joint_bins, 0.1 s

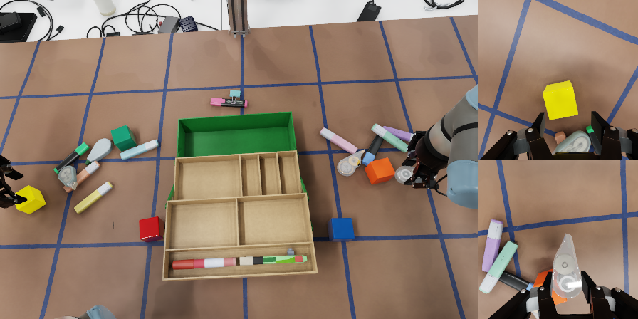R joints 69 -86 126 -131 -90 75, 451 -403 84, 0 0 -100, -100 10 0, 42. L joints -49 -100 -121 -51 86 -73, 445 567 73, 1 -6 -100, 91 41 -1, 66. Camera 183 -30 793, 41 4 -91, -1 -100 -5

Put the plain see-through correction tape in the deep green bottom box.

139 131 120 134 127 122 7 124 120 141 113 126 156 192
